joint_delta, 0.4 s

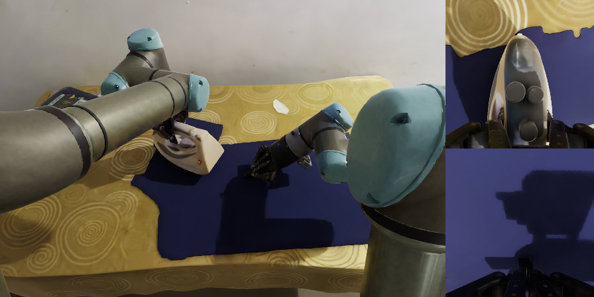R joints 89 -60 113 -138 -45 -97, 533 7 20, -6 71 -71, -100 -8 0, 2. L joints 72 -65 92 -117 -95 100, 628 220 100, -4 -8 -100, 89 -46 0, 44. Camera 15 10 775, 63 8 -77, 4 -100 -7

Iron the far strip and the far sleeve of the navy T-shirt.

R500502501500499499499 L501509494496500501460
